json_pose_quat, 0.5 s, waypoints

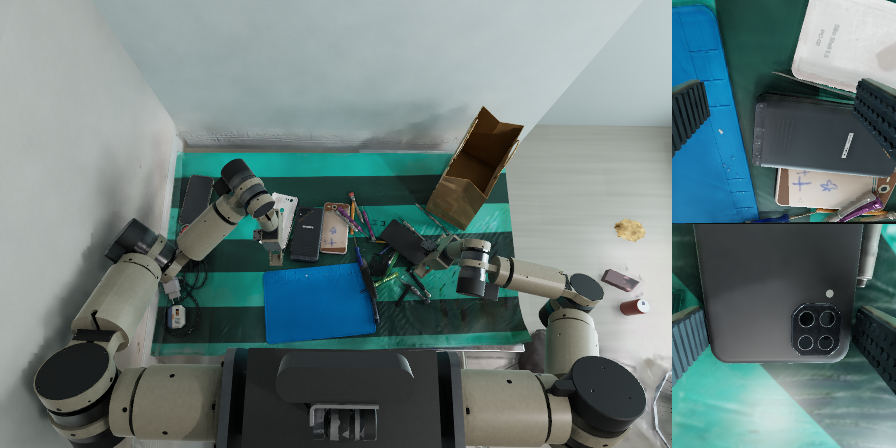R 356 -244 6, 14 17 -98, 78 -62 0, 75. L 366 164 85, 0 0 -100, 100 4 0, 76. Camera 72 13 1226, 30 0 -95, 2 -100 1
{"right": {"position": [0.356, -0.244, 0.006], "rotation": [0.047, -0.895, -0.432, -0.099], "gripper": 0.075}, "left": {"position": [0.366, 0.164, 0.085], "rotation": [0.000, 0.693, 0.721, 0.001], "gripper": 0.076}}

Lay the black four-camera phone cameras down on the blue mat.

{"right": {"position": [0.357, -0.244, 0.006], "rotation": [0.048, -0.895, -0.433, -0.099], "gripper": 0.060}, "left": {"rotation": [0.001, 0.693, 0.721, 0.001]}}
